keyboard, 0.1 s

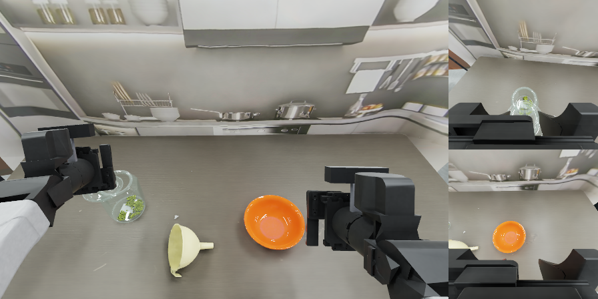R 213 471 246, 2 68 73, 100 0 -2, 74. L -309 469 377, -13 57 81, 99 1 15, 60. Camera 694, 0 69 72, 100 0 0

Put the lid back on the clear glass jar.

L> a1 f2 w6 x41
